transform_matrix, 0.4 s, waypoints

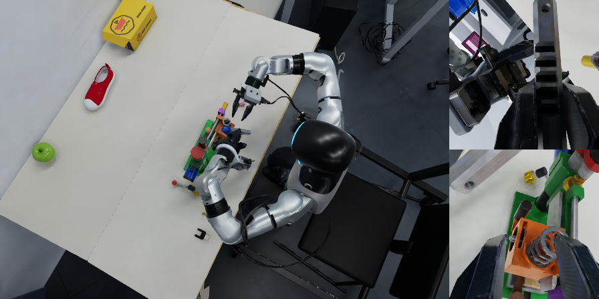R 278 -54 213, -3 86 -50, 93 20 29, 30. L 255 9 252, 8 -87 -49, 58 44 -68, 16. Camera 156 274 1159, 11 -21 -97, -88 -47 0
right matrix: -0.354 0.935 -0.026 0.278 0.461 0.199 0.865 -0.054 0.813 0.294 -0.502 0.213; gripper: 0.030
left matrix: -0.811 0.580 0.083 0.255 0.228 0.443 -0.867 0.009 -0.539 -0.684 -0.491 0.252; gripper: 0.016

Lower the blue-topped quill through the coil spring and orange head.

right matrix: -0.055 0.970 -0.239 0.248 0.249 0.245 0.937 -0.039 0.967 -0.008 -0.255 0.223
left matrix: -0.519 0.855 -0.004 0.223 0.593 0.356 -0.722 0.008 -0.616 -0.377 -0.691 0.213; gripper: 0.000
